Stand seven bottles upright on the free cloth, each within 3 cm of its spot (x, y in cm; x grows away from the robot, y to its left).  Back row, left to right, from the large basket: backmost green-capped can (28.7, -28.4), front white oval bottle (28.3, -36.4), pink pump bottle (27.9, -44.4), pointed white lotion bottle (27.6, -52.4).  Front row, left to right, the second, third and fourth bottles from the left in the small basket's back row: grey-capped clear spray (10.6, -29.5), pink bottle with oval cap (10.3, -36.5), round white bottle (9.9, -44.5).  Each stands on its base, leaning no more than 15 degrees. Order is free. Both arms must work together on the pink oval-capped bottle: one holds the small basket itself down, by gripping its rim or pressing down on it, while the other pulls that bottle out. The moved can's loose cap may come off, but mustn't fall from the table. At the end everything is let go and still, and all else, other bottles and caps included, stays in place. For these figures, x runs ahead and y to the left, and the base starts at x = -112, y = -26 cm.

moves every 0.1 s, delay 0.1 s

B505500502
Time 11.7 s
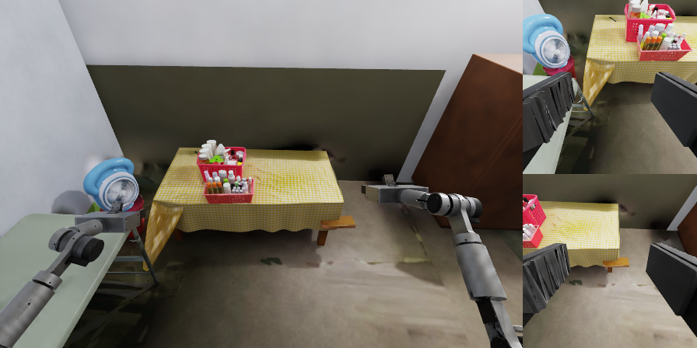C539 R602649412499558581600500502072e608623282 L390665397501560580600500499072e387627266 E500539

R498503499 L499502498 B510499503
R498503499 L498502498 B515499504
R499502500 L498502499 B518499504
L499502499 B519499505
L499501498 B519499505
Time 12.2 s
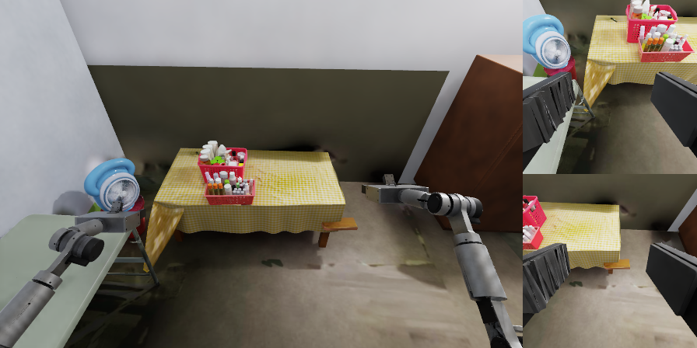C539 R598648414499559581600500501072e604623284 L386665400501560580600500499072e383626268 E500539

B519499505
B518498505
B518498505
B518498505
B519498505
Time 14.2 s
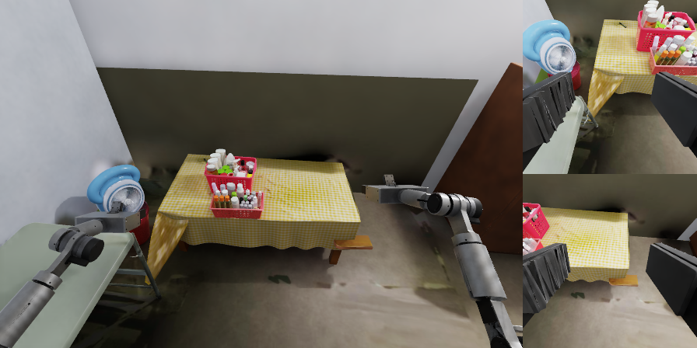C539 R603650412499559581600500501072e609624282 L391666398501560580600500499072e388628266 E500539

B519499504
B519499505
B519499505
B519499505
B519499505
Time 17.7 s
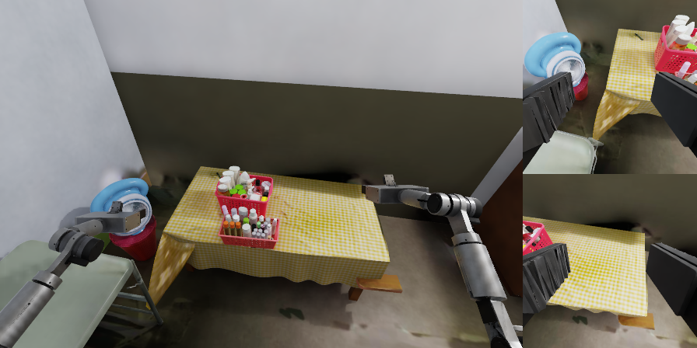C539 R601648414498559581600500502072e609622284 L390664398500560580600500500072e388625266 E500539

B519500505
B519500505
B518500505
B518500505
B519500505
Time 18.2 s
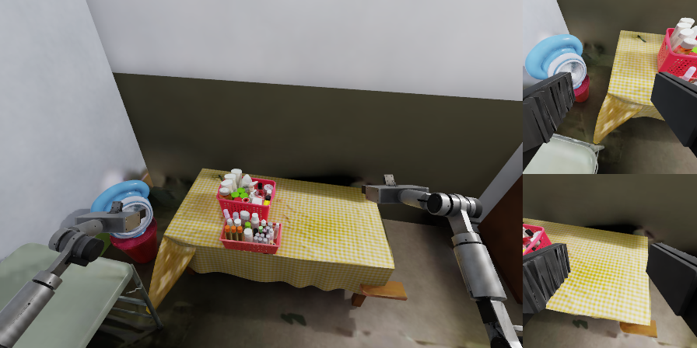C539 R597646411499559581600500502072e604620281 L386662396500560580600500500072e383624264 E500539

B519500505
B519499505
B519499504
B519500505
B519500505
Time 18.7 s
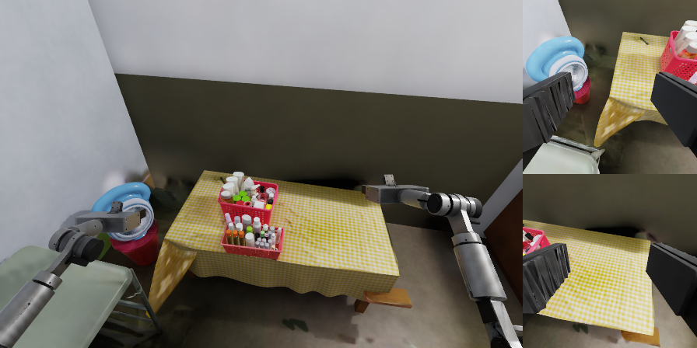C540 R598652413498559581600500502072e605627283 L386669396500560580600500500072e384630265 E500539

B519500505
B519500505
B519500505
B519500505
B519500505
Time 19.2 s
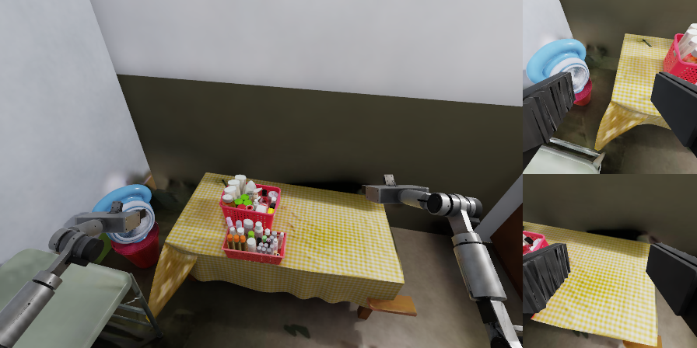C539 R600650413498559581600500503072e607624283 L388666396500560580600500500072e387628264 E500539

B519500505
B519500505
B519500505
B519500505
B519500505
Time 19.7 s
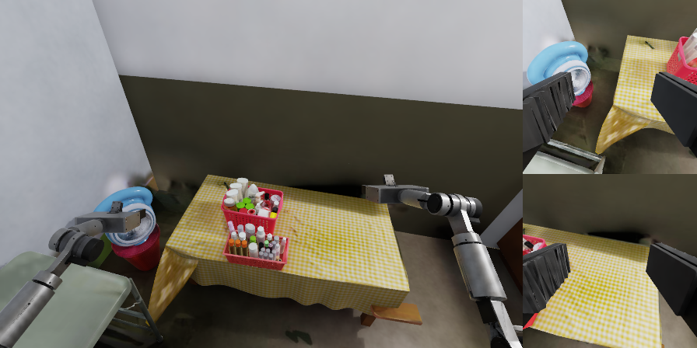C538 R598649411500559581600500500072e602623281 L386665399502560580600500498072e382626267 E500539

B519500505
B519499504
B519499505
B519499505
B519500505
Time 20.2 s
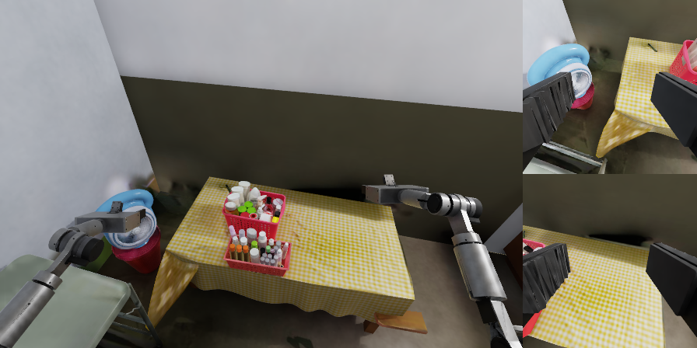C539 R599649414500559581600500500072e604623283 L387665401502560580600500498072e383627270 E500539

B519500505
B519500505
B519500505
B519500505
B519500505
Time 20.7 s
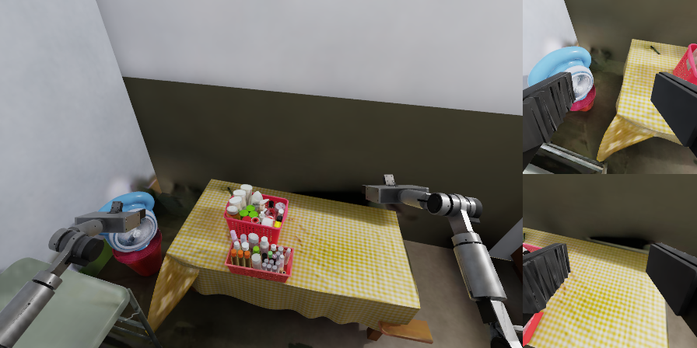C539 R600647413499559581600500502072e607622283 L388664397500560580600500500072e386625265 E500539

B518500504
B519500505
B519500505
B519500505
B519500505
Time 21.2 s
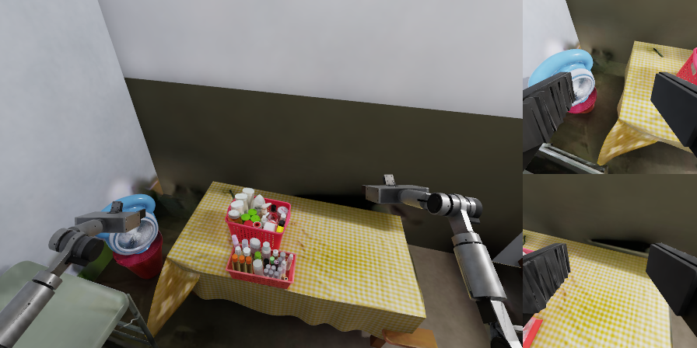C540 R600649412500559581600500500072e605623281 L388665400502560580600500498072e384627268 E500539

B519500505
B519500505
B519500505
B519499505
B519499505
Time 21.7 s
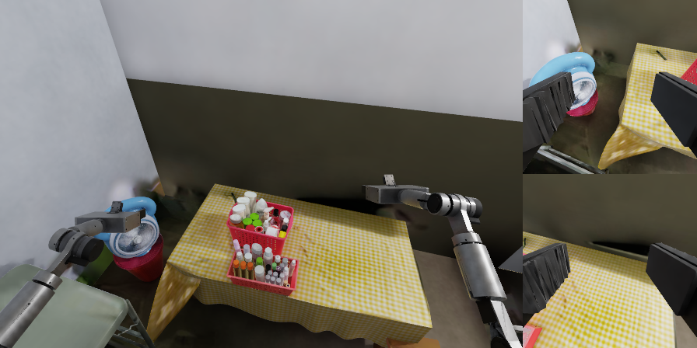C539 R598647413498559581600500502072e606622283 L387663397500560580600500500072e385625265 E500539

B519499505
B519500504
B519500505
B519500505
B519500505
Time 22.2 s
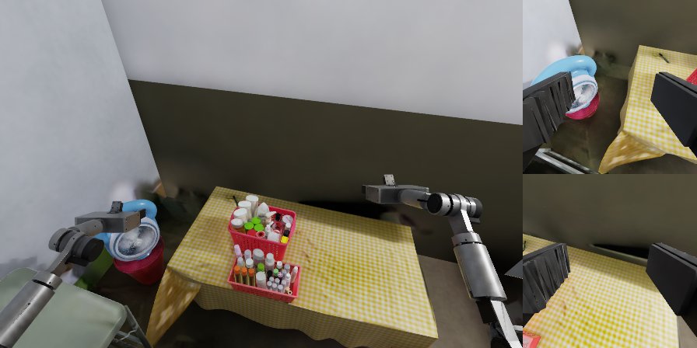C539 R598647415499559581600500502072e605622285 L386664400500560580600500500072e384625268 E500539

B519500505
B519500505
B519500505
B519500505
B519500505
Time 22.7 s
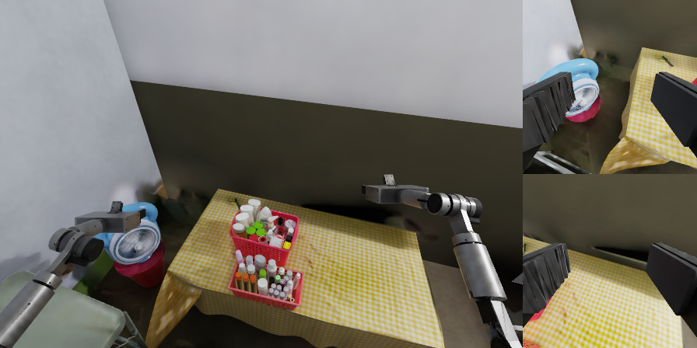C539 R601648416498559581600500502072e608623286 L389665399500560580600500500072e388626268 E500539

B519500504
B519500505
B519500505
B519499505
B519499505
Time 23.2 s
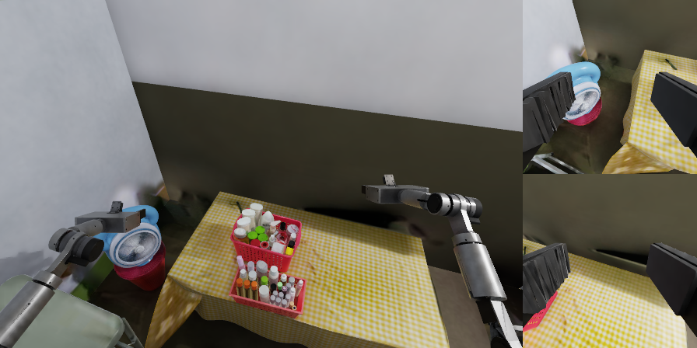C539 R601648413499559581600500502072e608622283 L390664398501560580600500500072e387626266 E500539

B519499505
B519500505
B519500505
B519500505
B519500505
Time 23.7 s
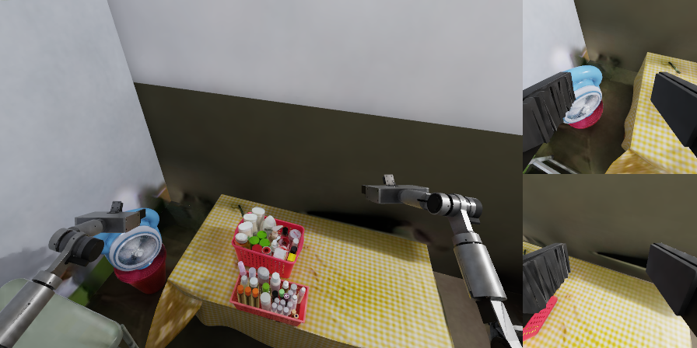C539 R599648415498559581600500502072e607622285 L388664399500560580600500500072e386625267 E500539

B519500505
B519500505
B519500505
B519500505
B519500504
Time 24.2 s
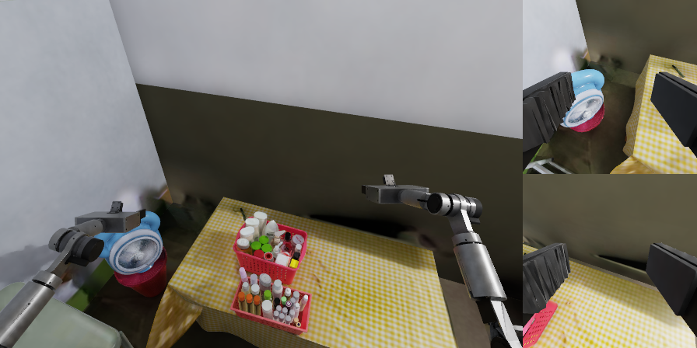C538 R602646413499559581600500501072e607621283 L390663399501560580600500499072e387624267 E500539

B519500505
B519499505
B519499505
B519499505
B519500505
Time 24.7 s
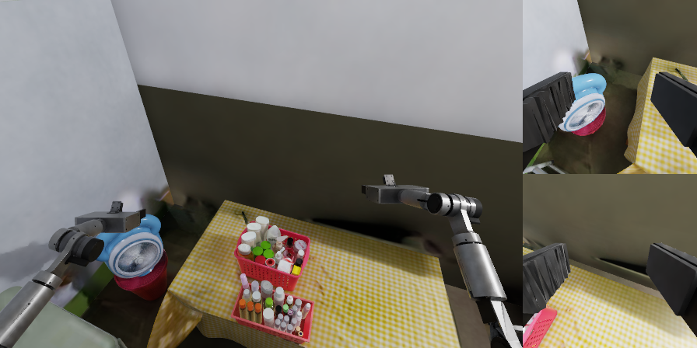C539 R603648413499559581600500502072e610622283 L392664398501560580600500499072e389626266 E500539

B519500505
B519500505
B519500505
B519500505
B519500505
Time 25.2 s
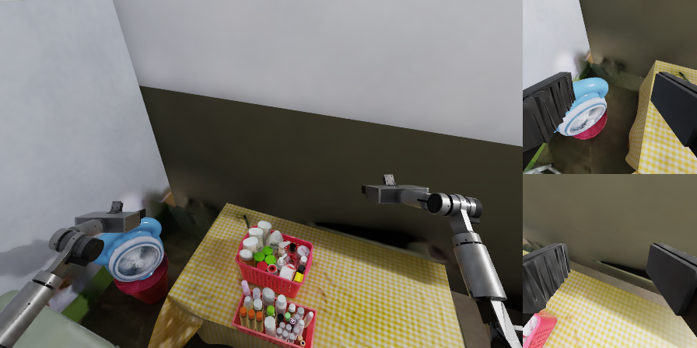C539 R599649411499559581600500502072e606623281 L388665395500560580600500500072e386627264 E500539

B519500504
B519500505
B519499505
B514500503
B509500502
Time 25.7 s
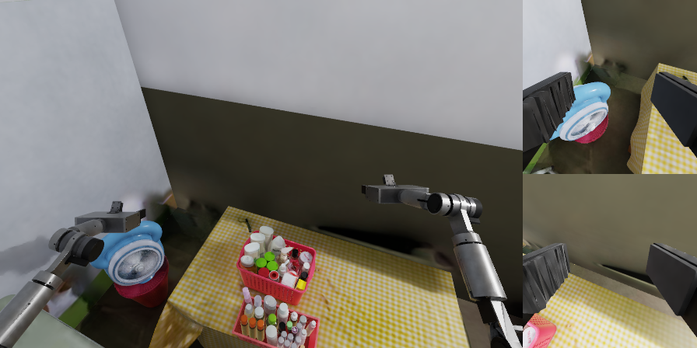C539 R600647415499559581600500501072e606621284 L388663400501560580600500499072e385625268 E500539

hold
hold
hold
hold
R488505490498495498472
R477509480495491497472
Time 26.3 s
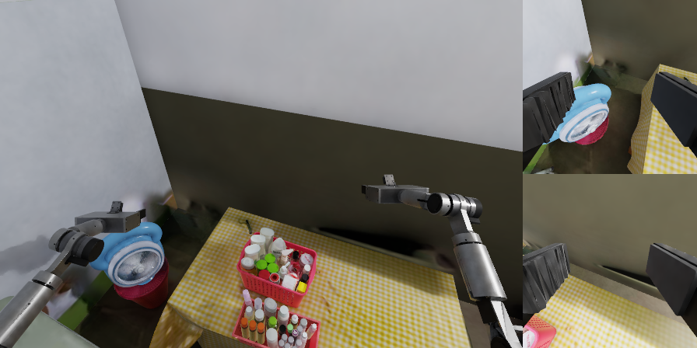C539 R598648412497560580600499505052e607622283 L388663398500560580600500500072e386625267 E500539

R467514470493487495491
R459518463491484493500
R456519460491483493500
R455518460491482494500
R456519460490482494500
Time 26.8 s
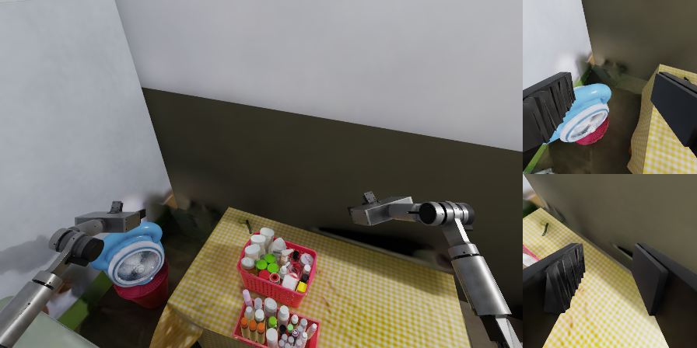C539 R577657393483573566593490534044e607623278 L388663398500560580600500500072e386625267 E500539

R456518461491482493500
R456518461492483493500
R454518460491483493500
R454518460491482493500
R456517462491482494500
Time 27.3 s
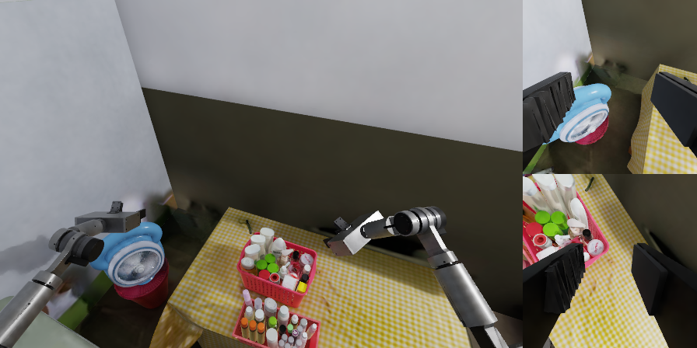C539 R553668370475586545575488565044e602624277 L388663398500560580600500500072e386625267 E500539

R455518461490482494500
R456517461491483494500
R456519462491482493500
R456522462491482493500e482495516
R460527466492484494500e484495514
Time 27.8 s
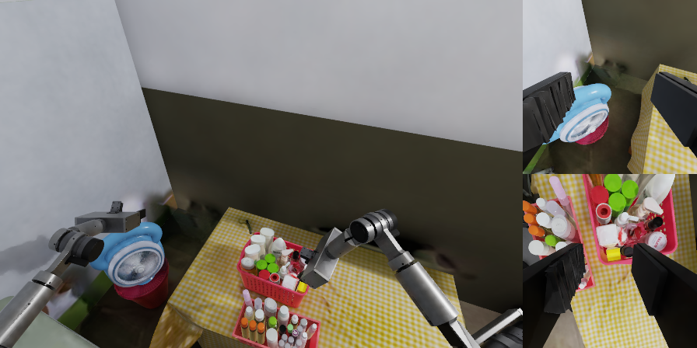C539 R529679349476595519547494588044e593623281 L388663398500560580600500500072e386625267 E500539

R465532469493486495500
R475529477495490496500
R482523483497493498500
R491511492498497499500e498498507
R498502498e502498507
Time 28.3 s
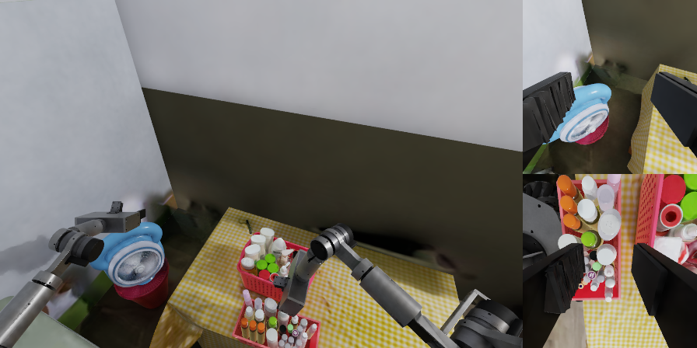C539 R517692336480598506532500595044e585621284 L388663398501560580600500500072e386625267 E500539

hold
hold
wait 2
R502511499
R504523499
R503527500
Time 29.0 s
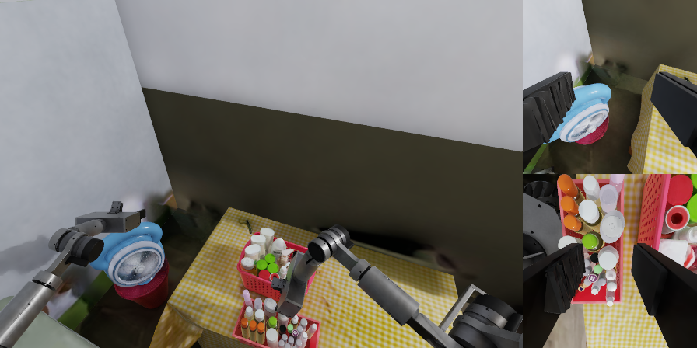C539 R517696337479598507532500595044e586621286 L388663398500560580600500500072e386625267 E500539

R502526499
R501521499e504499506
R500515499e504499508
R500514499
R501514501
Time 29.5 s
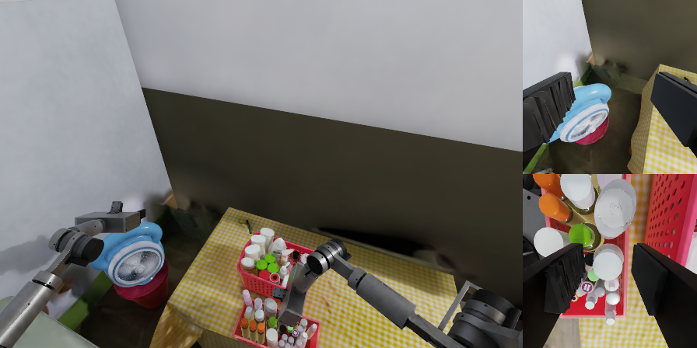C539 R518708337480598507532500595044e586621286 L388663398500560580600500500072e386625267 E500539

R501508500500500500473
R500501500500500500473
R500500500500500500492
R500500500500500500492
R500500500500500500492
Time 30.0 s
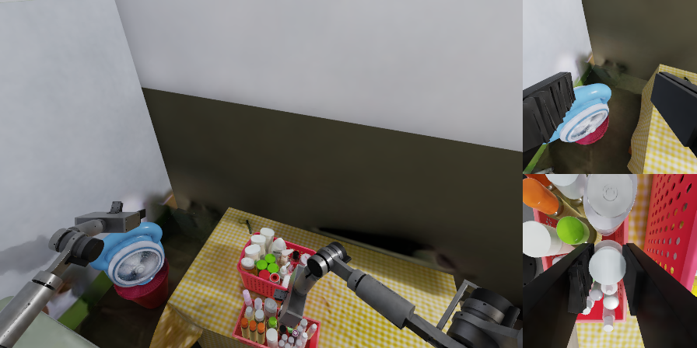C539 R519710337480598507532500595025e586621287 L388663398500560580600500500072e386625267 E500539

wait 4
R500490500500500500475
R500480500
R499469501
R500462501 Le489497501
R500452501 Le487497501
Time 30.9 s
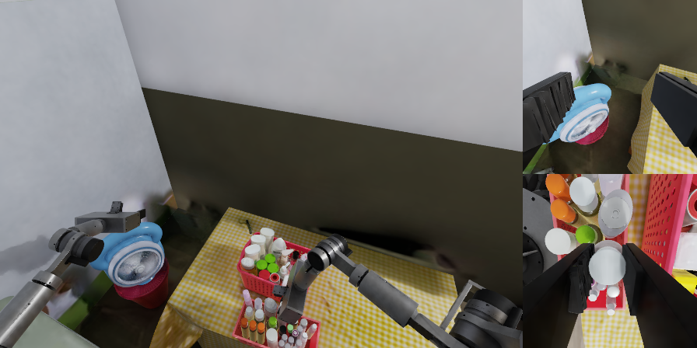C539 R518697336480598506532500595024e588621288 L388663398501560580600499500072e385625266 E500539

R499443501e507495516
R502440502e508493519 L512505491499506502460
R507442503 L523508482499512504460
R529461503 L534514472498518505469e470492484
R548478502 L542518464496523507479e464489485
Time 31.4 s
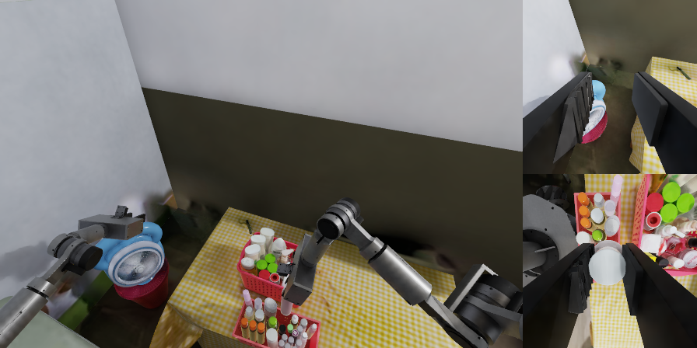C539 R522668337479597507531500595024e595619292 L397666392511561579598504483023e378623263 E500539

R560493499 L544521460495524508493
R560499499 L544521461496524507500
R563505498 L545521460496525508500
R562508498 L545521459496524508500
R559516498 L544521460496524508500
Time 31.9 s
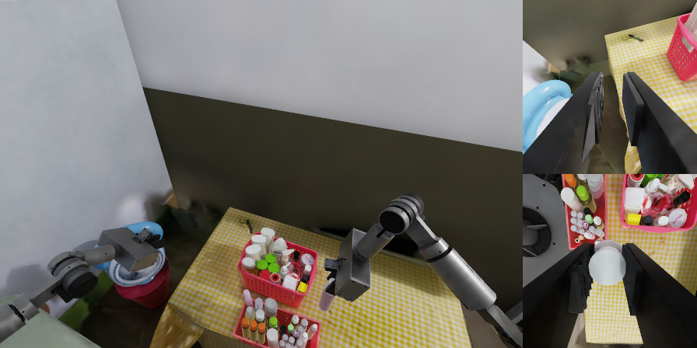C539 R555668336479598507532500595024e618619286 L422675373534569564578516440017e366618262 E500539

R559523497 L544522459495524508500
R557527497 L544522458495524508500
R554530497 L543521459496524508500
R554532496 L542521459496524508500
R554532496 L541522459496524508500
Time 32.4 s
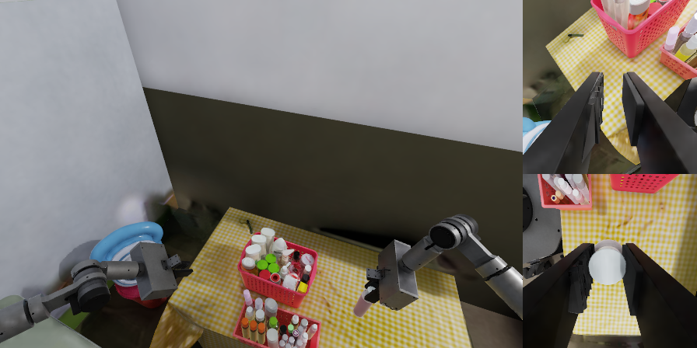C539 R584682336479598508531499595024e637616273 L447684353549578540540521411017e364615272 E500539

R551534498 L541522458495524508500
R551536497 L541522459495524509500
R535540497 L540525460496524509500
R519544497 L540528460496524509500
R506533497 L534533464496520508500
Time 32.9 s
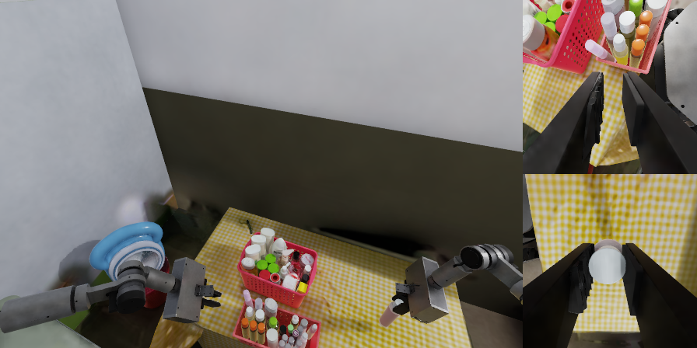C539 R606703336480598508532499595024e644613266 L471694334548587512491518402017e375614287 E500539

R501522499 L530537467497517507500
R499514500 L519533474497512506500
R500509500 L511527482498508505500
R500504500 L501517490498503503500
L493509497
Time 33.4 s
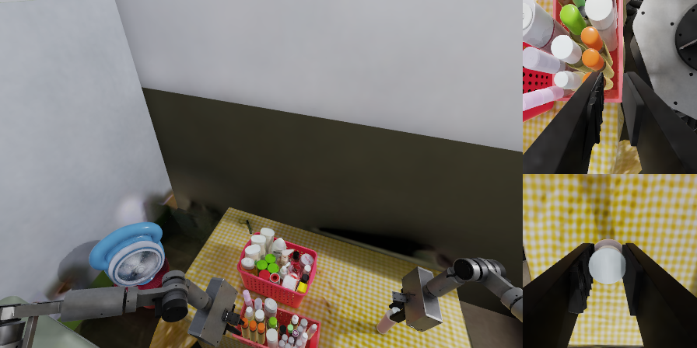C539 R606710336480598507532500595024e642615266 L485707323544590498469513406017e390615294 E500539

L491506498
L490507498
L491507498
L491506497
L494504498
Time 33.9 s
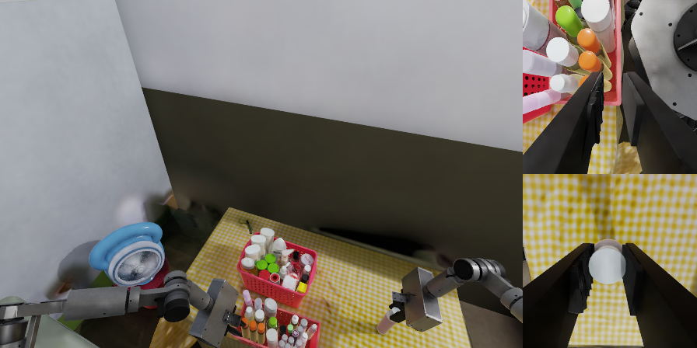C539 R606710336480598507532500595024e641615266 L483707323543590498469513406017e391615294 E500539

L496503499
L498501500
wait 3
R500500500500500500519
R500500500500500500519
R500500500500500500510
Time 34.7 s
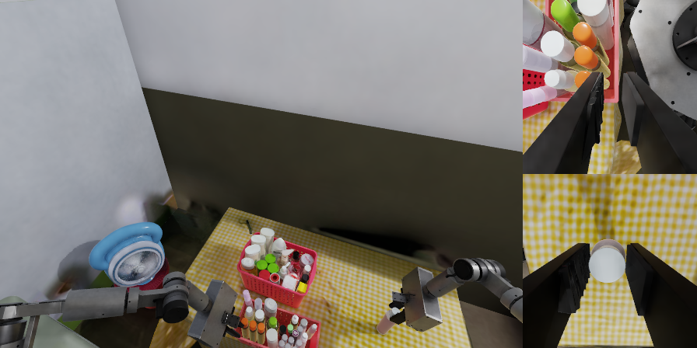C539 R606710336480598507532500595043e642614266 L483708323543591498470513406017e391615294 E500539

hold
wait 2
R500485500
R500470500
R488463503
R475460503501502500500
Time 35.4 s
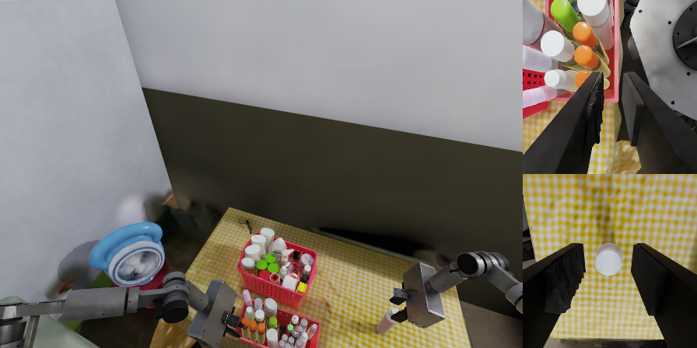C539 R604700335481598507532500595043e642614266 L483708323542591498469513406017e391615294 E500539

R458476505501503501500
R446493505501503501500
R440498505501503501500
R440497505501503501500
R440497505501503501500
